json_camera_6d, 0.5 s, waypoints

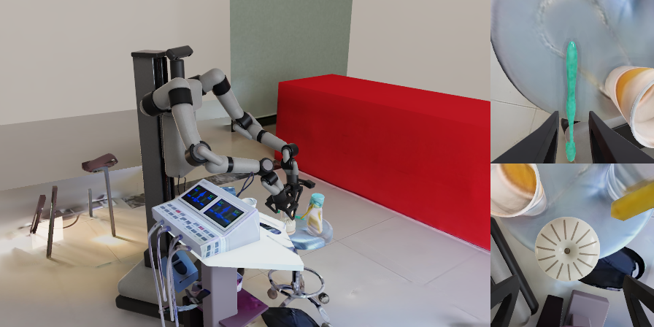R 168 217 1945, 26 79 56, 71 24 -66, 89. L 227 183 2119, 7 99 10, -60 12 -79, 26. Camera 979, 0 -94 -34
{"right": {"position": [0.168, 0.217, 1.945], "rotation": [0.655, -0.569, 0.498, 0.710, 0.236, -0.664], "gripper": 0.089}, "left": {"position": [0.227, 0.183, 2.119], "rotation": [0.799, 0.006, -0.601, -0.597, 0.121, -0.793], "gripper": 0.026}}

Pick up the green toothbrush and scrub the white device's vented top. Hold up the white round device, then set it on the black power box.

{"right": {"position": [0.178, 0.268, 1.983], "rotation": [0.656, -0.568, 0.497, 0.710, 0.243, -0.661], "gripper": 0.089}, "left": {"position": [0.225, 0.237, 2.133], "rotation": [0.794, 0.006, -0.607, -0.606, 0.073, -0.792], "gripper": 0.021}}
